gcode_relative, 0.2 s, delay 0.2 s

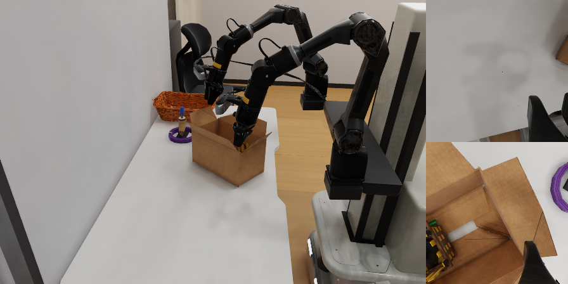R 427 -78 232, 30 9 -95, 40 -91 4, 36. L 297 282 256, 25 -6 -97, -22 -98 0, 23. Camera 276 1183 758, 9 -87 -49, -99 -11 0

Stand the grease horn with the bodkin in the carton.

T1 G91 G1 X23.2 Y-27.9 Z-12.7 A0.7 B-2.1 C-6.4 S36.3
T2 G91 G1 X0.0 Y0.0 Z0.0 A0.0 B0.0 C0.0 S23.5
